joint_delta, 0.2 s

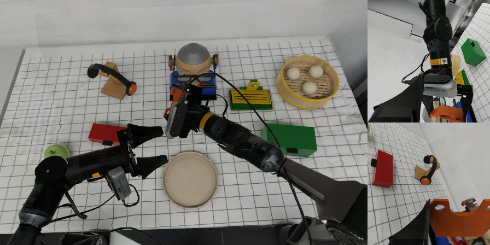R joints 45 90 -66 -28 3 -17, 353 38 273, 68 63 -37, 67 -33 67, 88. L joints -8 58 -41 89 -66 -4, 198 65 337, 27 -96 -8, -32 -1 -95, 94. Camera 4 3 857, 44 1 -90, -3 -100 -3

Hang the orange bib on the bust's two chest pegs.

R470442542379374544494 L500500500500500500501
